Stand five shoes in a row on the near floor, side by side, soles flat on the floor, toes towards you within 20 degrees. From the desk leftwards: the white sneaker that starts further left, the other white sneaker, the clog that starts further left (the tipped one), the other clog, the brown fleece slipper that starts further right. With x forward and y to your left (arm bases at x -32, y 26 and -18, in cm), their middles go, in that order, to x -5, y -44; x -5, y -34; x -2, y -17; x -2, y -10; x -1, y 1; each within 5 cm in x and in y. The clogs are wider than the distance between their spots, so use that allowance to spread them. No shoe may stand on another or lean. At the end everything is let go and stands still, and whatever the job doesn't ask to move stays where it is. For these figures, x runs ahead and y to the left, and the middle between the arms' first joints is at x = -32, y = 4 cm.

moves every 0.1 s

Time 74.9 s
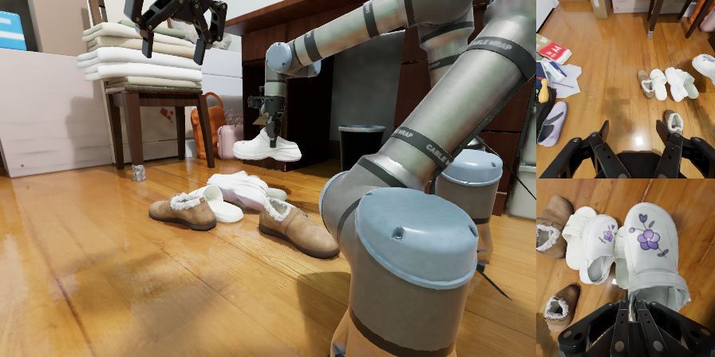C516 R507540498497600496527505596009 L462489372465588531567500574087

R514494458502456500491
R516495456502453500491
R518496455502451500491
R519497455502449500491
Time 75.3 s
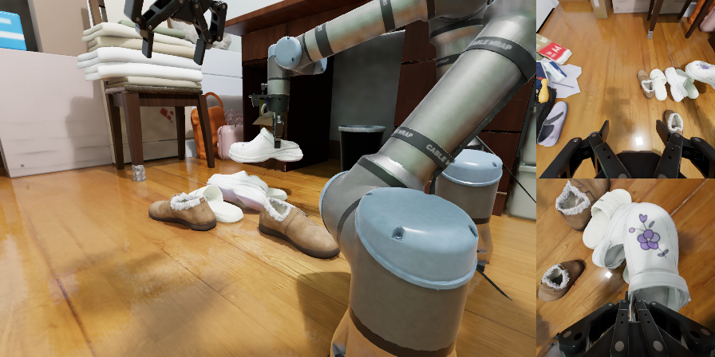C516 R511540488499600497489503599009 L462489372465588531567500574087

R521498454502448500491
R523499454502447500491
R524501455502446499491
R525502456502445499491
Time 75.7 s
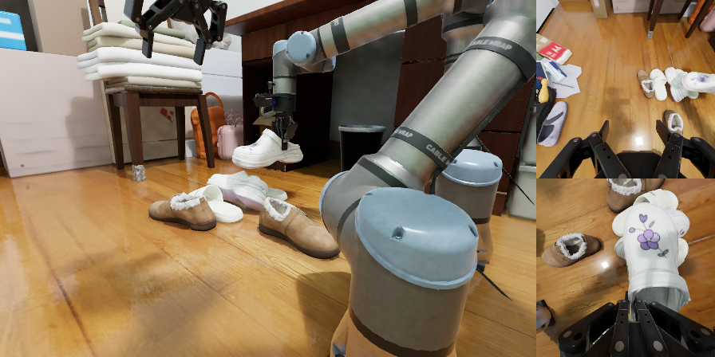C516 R516540477500600498447502585009 L462489372465588531567500574087

R527503457502445499491
R528504458501444499491
R529505460501445499491
R529507461501445499491
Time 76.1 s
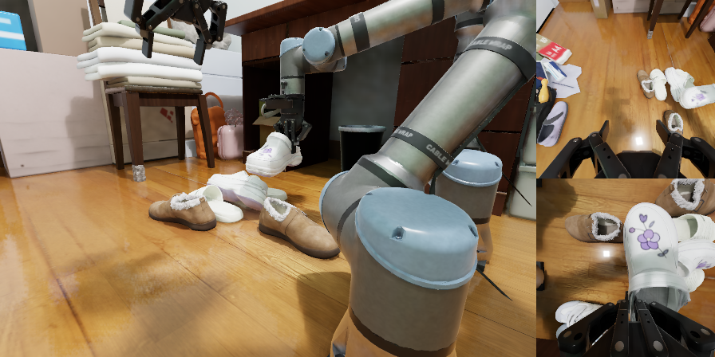C516 R522541467502600500415502552009 L462489372465588531567500574087

R530508463501446498491
R530509466501447498491
R529509468501448498491
R529510470500450498491
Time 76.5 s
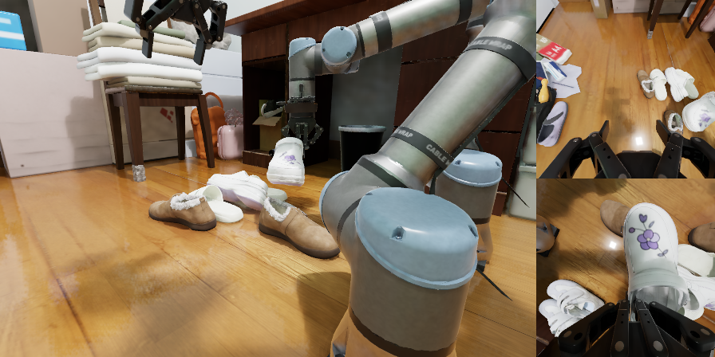C516 R529543458503600502401503511009 L462489372465588531567500574087

R528511473500452498491
R527511475500454498491
R526511477500457498491
R525511480500460498491
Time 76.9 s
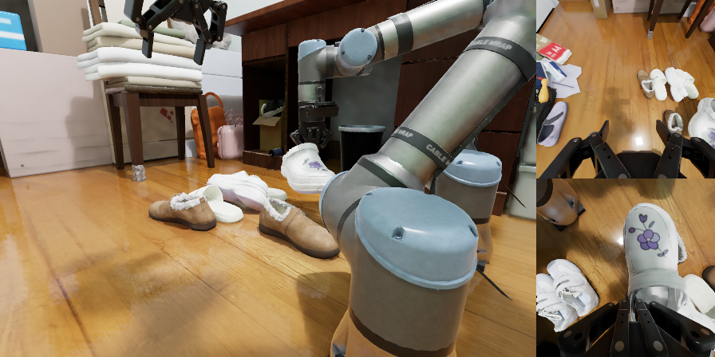C516 R536546452504600503404505472009 L462489372465588531567500574087

R523510482500463498491
R521510484500466498491
R519509486500470498491
R516508489500474498491
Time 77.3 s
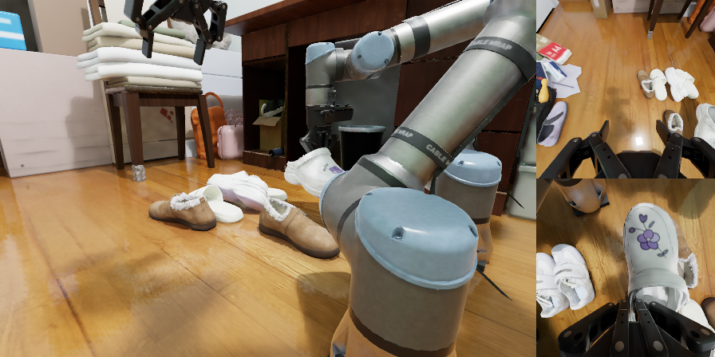C516 R541548448505600504416506446009 L462489372465588531567500574087

R513507491500478499491
R511505493500483499491
R508504495500488499491
R505502497500492500491
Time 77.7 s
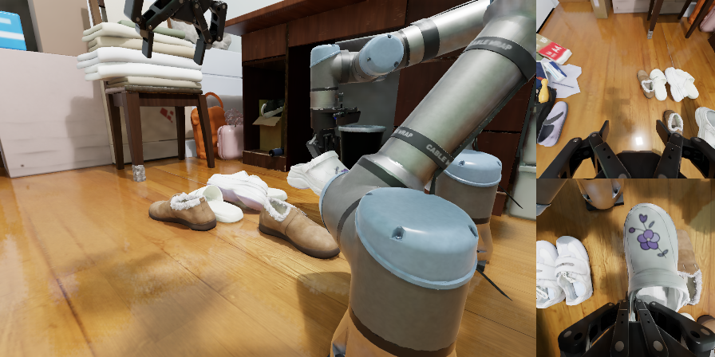C516 R544550446505600505426507434009 L462489372465588531567500574087

R503501498500496500491
hold
hold
hold
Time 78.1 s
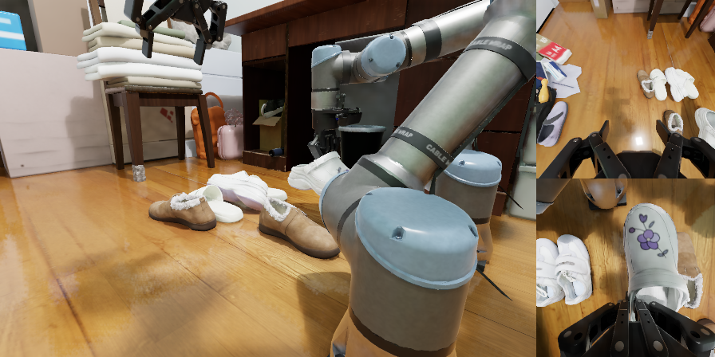C516 R545550446505600505427507432009 L462489372465588531567500574087

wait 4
R499506500
R499512500
R499513501
R500517501
R500519501
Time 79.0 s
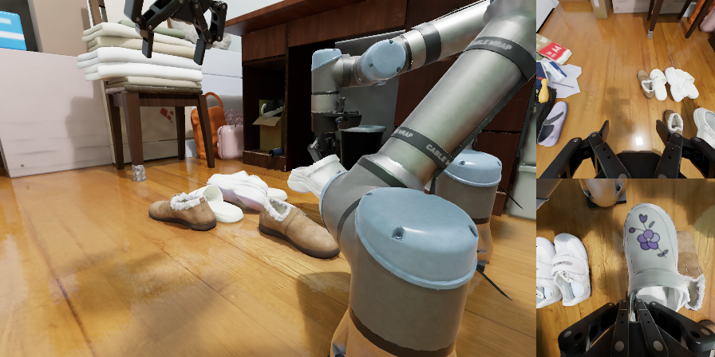C516 R544553446505600505427507432009 L462489372465588531567500574087

R500517501500499500491
R500519501
R500521500
R500518500
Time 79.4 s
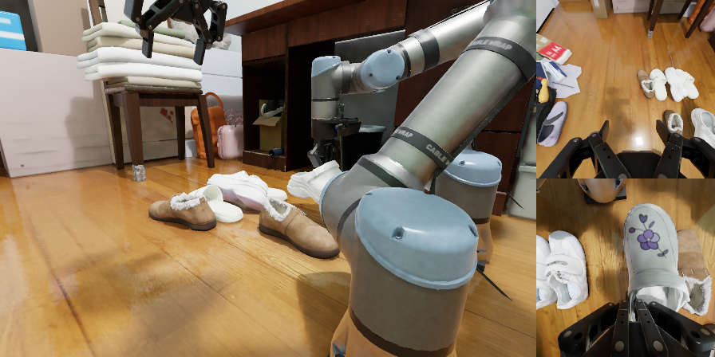C516 R544557446505600505428507431009 L462489372465588531567500574087

R500520500
R500521500
R500518500
R500519500
